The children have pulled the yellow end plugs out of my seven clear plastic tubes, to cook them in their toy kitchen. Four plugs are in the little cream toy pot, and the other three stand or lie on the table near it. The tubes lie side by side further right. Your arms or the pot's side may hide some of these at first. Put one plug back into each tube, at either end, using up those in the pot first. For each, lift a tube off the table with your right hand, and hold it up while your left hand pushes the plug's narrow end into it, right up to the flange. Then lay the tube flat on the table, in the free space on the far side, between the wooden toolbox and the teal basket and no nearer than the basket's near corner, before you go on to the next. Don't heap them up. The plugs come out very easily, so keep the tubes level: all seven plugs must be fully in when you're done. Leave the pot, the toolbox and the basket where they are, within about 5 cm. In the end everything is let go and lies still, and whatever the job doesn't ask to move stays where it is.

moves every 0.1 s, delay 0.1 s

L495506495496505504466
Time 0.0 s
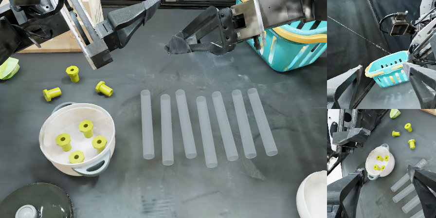C552 R506561326409541509534558574065 L498543339587477543549534420064

L490512490491509509466
L485514487488512511479
L483513486487512511500
L482516487487511512500
L481517487487510513500
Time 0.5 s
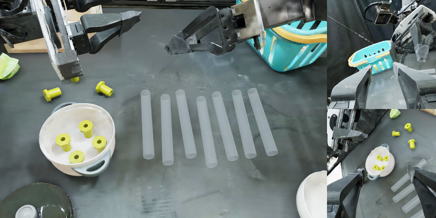C552 R506561326409541509534558574065 L493550332596498529528527408032

L480519487487510514500
L480519486487509515500
L479520486489508516500
L479520485489508516500
L479521485490507517500
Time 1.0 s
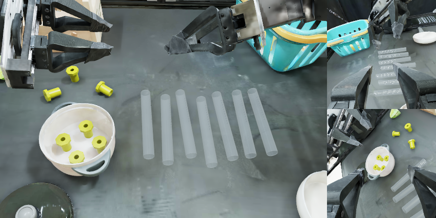C552 R506561326409541509534558574065 L484559324596525511508513401032

L479521486492506518500
L479522486493505520500
L479521485493505520500
L482519485495504520500
L486515485496504519500
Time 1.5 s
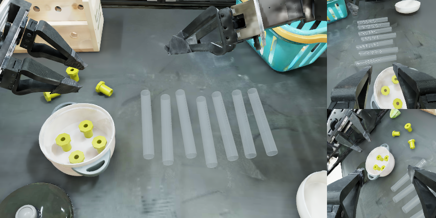C552 R506561326409541509534558574065 L473570317584554499497503400032

L488513485498504519500
L491511487499504517500
L495507491501503512500
L500507494501501509500
L504506496501501507500
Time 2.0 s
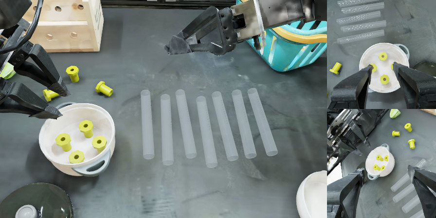C552 R506561326409541509534558574065 L468577312568573494492499400032

L506506497501501506500
L507504498500500505500
L507503498500500504500
L507503498500500503500
L507504498500500503500
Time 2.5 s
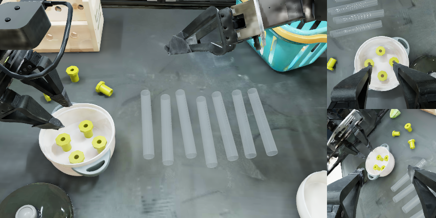C552 R506561326409541509534558574065 L468582311560580494491500400032

L506502498500500502500
L506499499
L506496499
L506495499
L506495500
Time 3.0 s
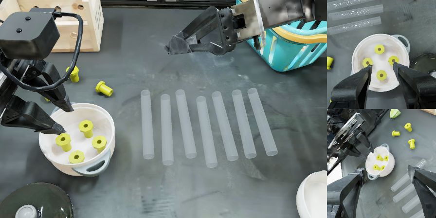C552 R506561326409541509534558574065 L468583311558581495490500400032

L506495500
L505496500
L503497500
hold
hold
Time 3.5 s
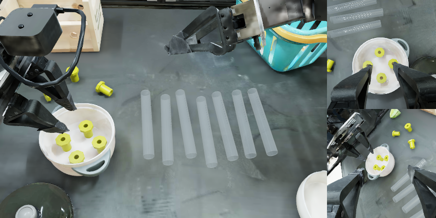C552 R506561326409541509534558574065 L469582310559581494491500400032

hold
L506511501500500504500
L513523502501500509500
L515528502501500510500
L513526503501500509500
L510519504501500506500
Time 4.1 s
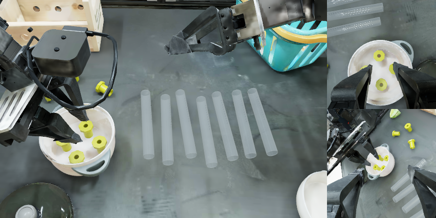C552 R506561326409541509534558574065 L474590310550586495490500400032

L507516503501500505500
L506513503500500504500
L505511502500500503500
L504508503
L503507503500500502500
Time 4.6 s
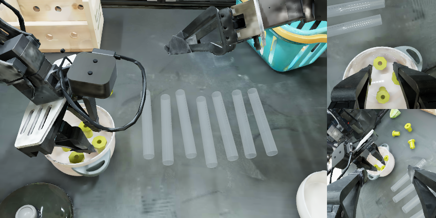C552 R506561326409541509534558574065 L476596310545589495490499401032

L503507503
L503506503501499502500
L503505503
L502504502
L501502501
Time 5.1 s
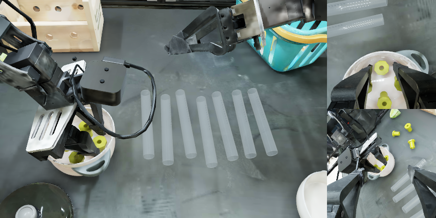C552 R506561326409541509534558574065 L478599310542591496491500400032

hold
hold
hold
hold
L501499500500500500469
L500499500500500500469
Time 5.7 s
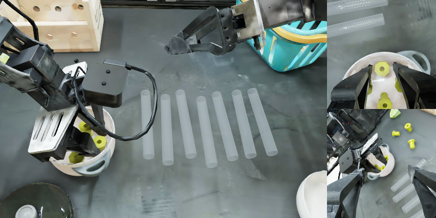C552 R506561326409541509534558574065 L478600310542591496491500400020

L500499500500500500481
L500499500500500500481
L500499500500500500481
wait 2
L496488501499500497490
L491476501499500494490
L487470502499500492490
L486470503500500491490
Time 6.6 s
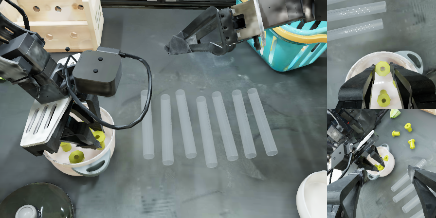C552 R506561326409541509534558574065 L477592310549587495491499400020

L489470503500500491490
L491469502500500490490
L493483502500500494490
L494495501
L495504501
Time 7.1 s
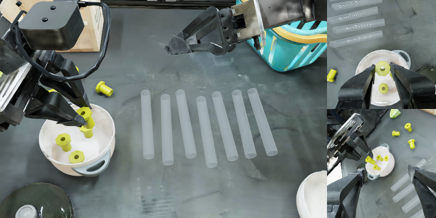C552 R506561326409541509534558574065 L475580311559580494491500400020

L496505501
L495505501
L495505501
L497504501
L498503501
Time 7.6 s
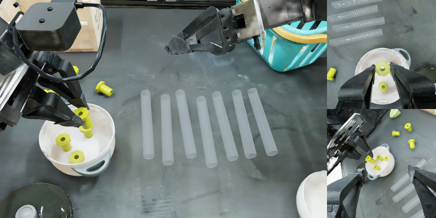C552 R506561326409541509534558574065 L474581311559581494491500400020

L499502501
hold
hold
hold
R497505500495502494462 L490492500
R495510500490505488462 L480483499
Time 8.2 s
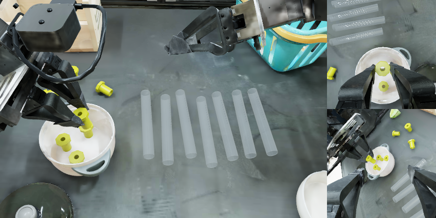C552 R506563326410544509536558573053 L473581311559581495491500400020

R492510501487508485474 L473476499
R490509500487509484494 L471476498
R490509500489511484500 L481485498
R490509500492512483500 L490494497
R490508502497512484500 L497500497
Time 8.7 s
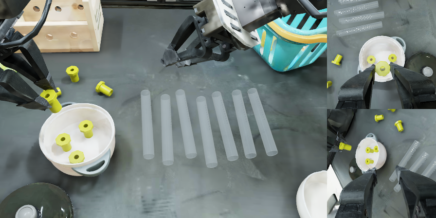C552 R504570326427567511561558553028 L465572312559580495491500400020

R490507502498514484500 L499501497
R490507502499516486500 L499501496
R490507502501517486500 L499501496
R489507502503518488500 L500501497
R490506503505518489500
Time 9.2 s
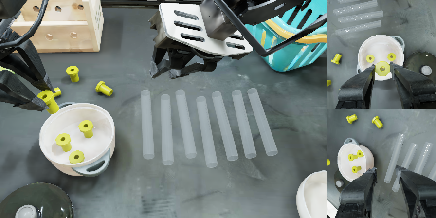C552 R501576327450583525585541533028 L464572311559581495491500400020

R490507502507519490500
R490506503508519492500
R492506502507514494500
R493505502505509497500
R494503503504506499500
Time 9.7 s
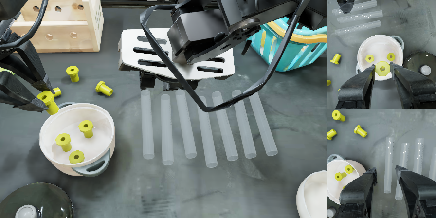C552 R499583327470586542595526514028 L464572311559581494491500400020

R495501502503505500500
R495499502503504500500
R495499501503504500500
R495499501503504500500
R495498501502503500500
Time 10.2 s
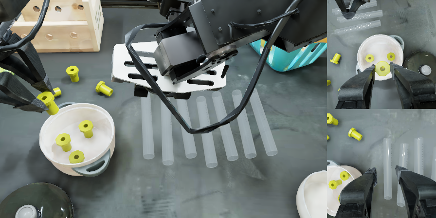C552 R498586328475585547597523510028 L464573311558581494491500400020

R495495501
R496492502
R496491501
R496491501
R496491501
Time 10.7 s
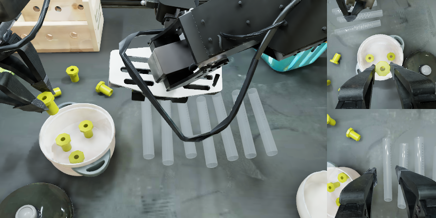C552 R497587328477585548597522509028 L464573311558581494491500400020

R497493501
R499494501
R499496501
R499496500
R499496500
R500497500
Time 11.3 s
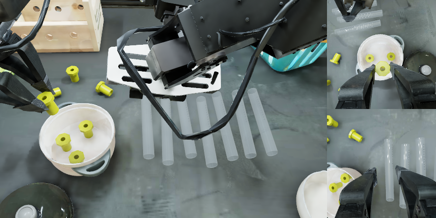C552 R497586328476584548597522508028 L464573311558581494491500400020

R499497500
R500498500
hold
hold
hold
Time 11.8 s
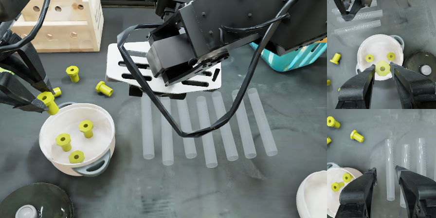C552 R497585328476584548597523508028 L464573311558581494491500400020

hold
R499513500500500498500
R499526501501501495500
R498534501501501493500
R499535501501501493500
R500528501501501494500
R500524501501501495500
R500521501500501496500
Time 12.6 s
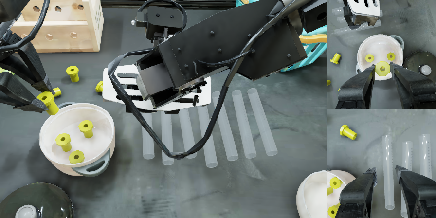C552 R496596328482585549598516508028 L464573311558581494491500400020

R500519501500501496500
R501517501500501497500
R501515500
R500515500500500497500
R501515500500500497500
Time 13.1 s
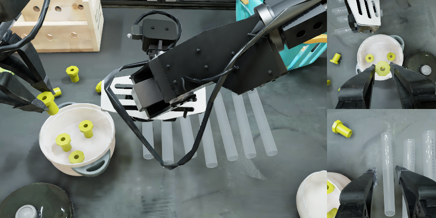C552 R495600328484586549599514507028 L464573311558581494491500400020

R501514500
R501513500
R501510501
R501509501
R501507501
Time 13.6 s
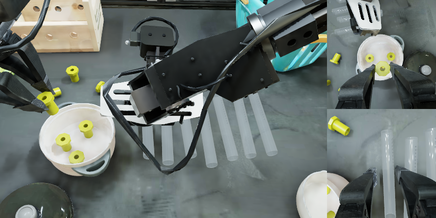C552 R495602328485586549599513508028 L464573311558581494491500400020

R501507500
R501507500
R501507500
R501505501
R501503500
hold
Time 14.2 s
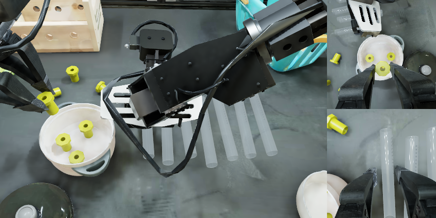C552 R495604328486586549599512508028 L464573311558581494491500400020

hold
hold
hold
R500500500500500499473 L503498503497497496490
R500500500500500499473 L506496505494493492490
R501500501501500499482 L508496509493490489490
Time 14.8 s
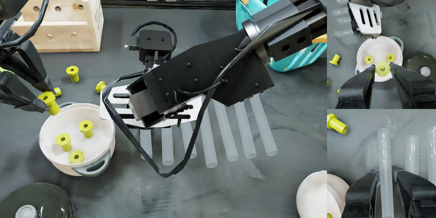C552 R495604327486586549599512507018 L466572311562578494493497400020

R501500501501500500483 L508496510493490488490
R501485500500498502483 L507496509494491490490
R502470501500497505490 L505497508494492491490
R503458501499497507490 L504498508494492492490
R507457502500490506490 L506497509494491491490
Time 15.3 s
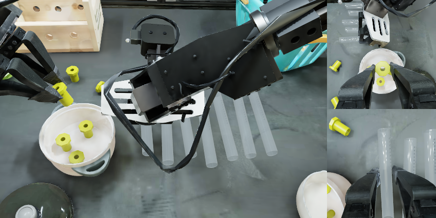C552 R495597328482585549598515509018 L469570314573568495505487401020

R512463504501483503490 L507496511493490490490
R515471506502480500490 L508496511493490488490
R516476508502480499490 L508497512493490488490
R517480508502480499490 L509497512493490488490
R517481508502480499490 L509498512493490489490
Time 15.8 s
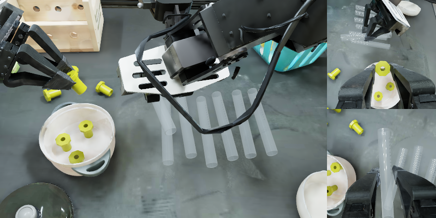C552 R500586329468585543591515539018 L474567318585553499515474405020

R517482507502480499490 L509497513493490489490
R517483507502480499490 L509497513493490489490
R517483506501480499490 L509498514493489489490
R518484507501480498490 L509497513493489488490
R517484506501480498490 L509497513493490488490
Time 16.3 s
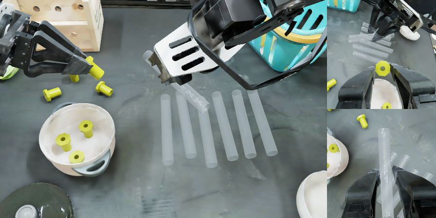C552 R507578331458584533573510568018 L479564323592538508524460412020

R517485506501481498490 L509497512494490488490
R517485505501481499490 L510497512495491488490
R517486505501481499490 L510496511495491488490
R517486505501481499490 L510496511496491488490
R516486505501481499490 L510497511496491487490
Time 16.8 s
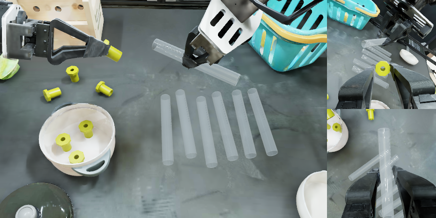C552 R514571332452585521547504588018 L485562328596521520528446420020

R517487504500481498490 L511494511497491486490
R517486504500482498490 L512492512498491486490
R517487504500482498490 L514490511499491485490
R517487504500482498490 L515489510499492485490
R516488503499483498490 L515489509500492485490
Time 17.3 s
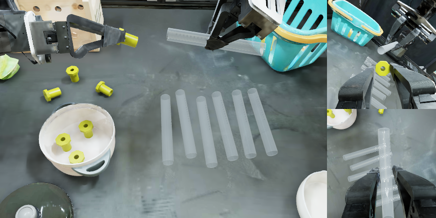C552 R521564334450586508515499599018 L490560334594503533527437427020

R514489503499485498490 L514490509500493487490
R510491502499488499490 L511492507500494489490
R503492501499494501490 L510493504501497493490
R499495501 L509495501501498496490
R498498501 L509495501501499497490
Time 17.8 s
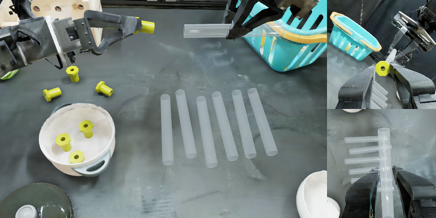C552 R525561335452587500498498600018 L496558337591491540525433430020

R498498501 L508495500501499497490
R498498501 L508495500501499497490
R498499501 L508495500501499497490
R498499501 L506496499
R498499501 L503496499
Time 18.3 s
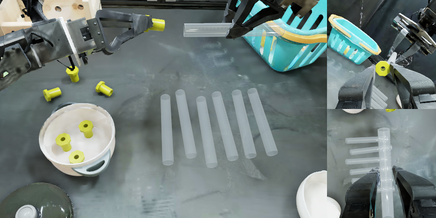C552 R525561335451587500498499600018 L499558338590488542524433430020

L501496498
L500496498
L500496498
L500496498
L500497499
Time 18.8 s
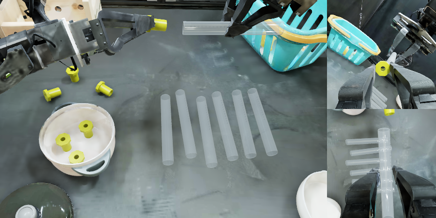C552 R525560335450587500498499600018 L499558337590488542524433430020

L500496499
L500497500
L500497500
L500498500
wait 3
L503500499499503501490
L505500498498506503490
L505502499497506503490
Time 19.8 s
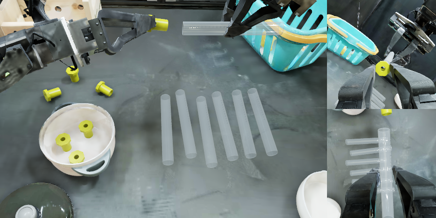C552 R525560335451587500499499600018 L500557335592488538521433429020

L505502502497506504490
L507502501497507504490
L506502501497506503490
L503502503498503502490
L501502503
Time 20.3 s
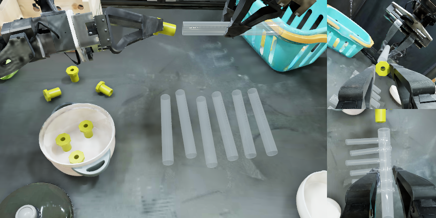C552 R525560335451587500499499600018 L503557334595494529518432429020

L500500503
L500501504
L499501504
L500500504
L500500502
